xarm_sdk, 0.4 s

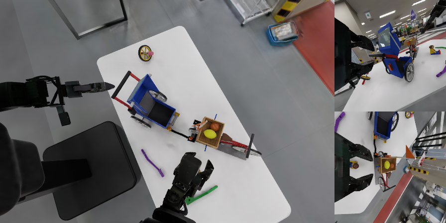R 560 -236 233, 66 23 -72, 56 -78 26, 51. L 352 174 257, 91 -13 -38, -31 39 -87, 37. Camera 449 -166 899, 10 22 -97, 91 -42 0
right.set_servo_cartesian([559.8, -236.3, 232.7, 160.0, -40.1, 48.9])
right.set_gripper_position(463)
left.set_servo_cartesian([352.1, 174.2, 256.8, -113.8, 18.4, -105.9])
left.set_gripper_position(340)

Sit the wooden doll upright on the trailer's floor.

right.set_servo_cartesian([526.0, -258.2, 206.4, 163.1, -49.9, 33.0])
right.set_gripper_position(472)
left.set_servo_cartesian([352.0, 174.3, 256.7, -113.8, 18.4, -106.0])
left.set_gripper_position(347)
